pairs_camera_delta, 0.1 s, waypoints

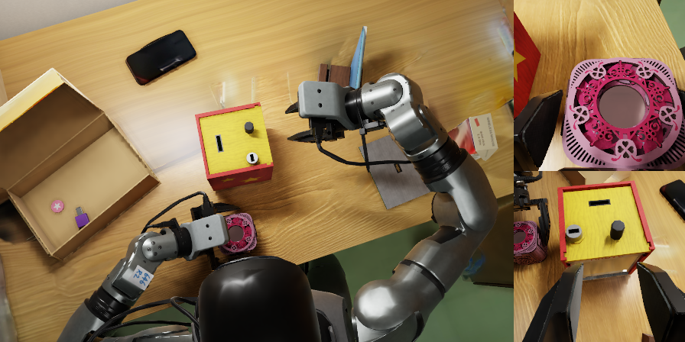R 57 -73 775, -78 16 60, -6 -98 19, 36. L -32 110 894, 83 -8 56, 22 96 -19, 80. Camera 942, 0 -19 -98

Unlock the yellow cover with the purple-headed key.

R: position x=+0 y=+0 z=+0 rotation rx=+0.0 ry=-0.1 rz=-0.2 grip=-1 | L: position x=-1 y=-1 z=-3 rotation rx=+0.2 ry=-0.4 rz=-0.5 grip=+1
